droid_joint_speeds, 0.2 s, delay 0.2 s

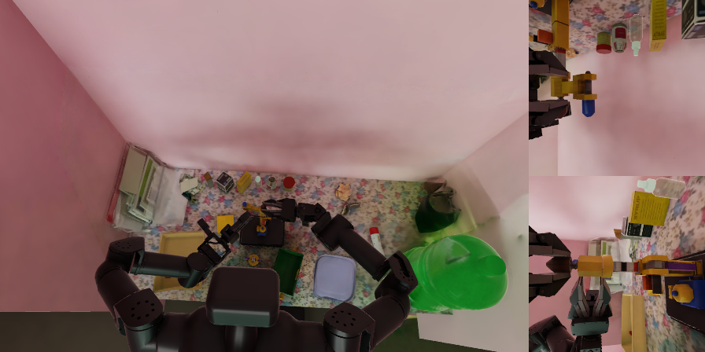R joints -39 -50 65 -97 135 1 -35, 437 -31 239, 15 95 -29, -99 15 -3, 22. L joints -50 46 -113 -113 154 -42 -40, 409 40 195, 77 -64 1, 0 0 100, 32. Camera 65 -43 1399, 40 2 -92, 6 -100 1

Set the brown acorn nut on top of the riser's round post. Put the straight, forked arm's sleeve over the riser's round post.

[0.01, 0.01, 0.01, 0.03, 0.01, 0.03, 0.00, 1.00, 0.00, 0.00, 0.00, 0.00, 0.00, 0.00, 0.00, 0.69]
